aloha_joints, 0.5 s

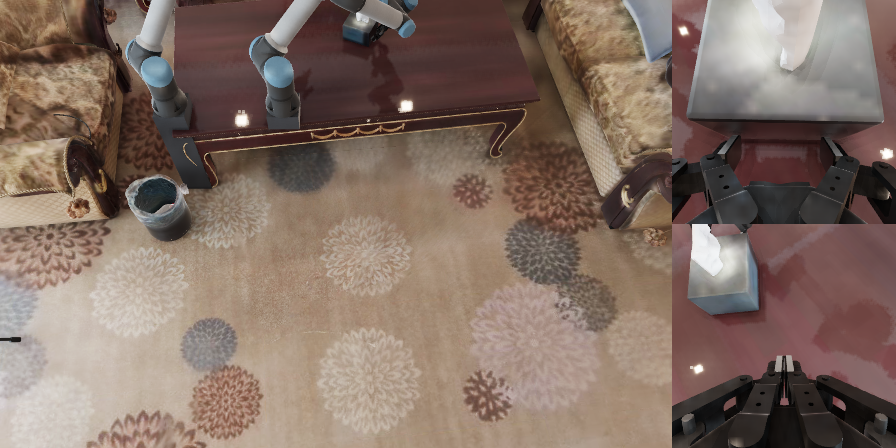R joints -53 -53 79 -134 -112 63, -498 341 737, 14 45 -88, 88 -46 -10, 1. L joints -63 -45 87 -112 -67 228, -487 684 555, -21 -46 -86, -91 41 0, 70. Camera 1570 486 2444, -47 0 -88, 0 100 0
[-1.095, -0.784, 1.511, -1.947, -1.165, 3.975, 0.83, -0.926, -0.921, 1.386, -2.339, -1.961, 1.099, 0.02]

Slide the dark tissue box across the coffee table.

[-1.054, -0.778, 1.491, -1.925, -1.183, 3.936, 0.83, -0.877, -0.556, 1.032, -2.501, -2.111, 0.952, 0.00]
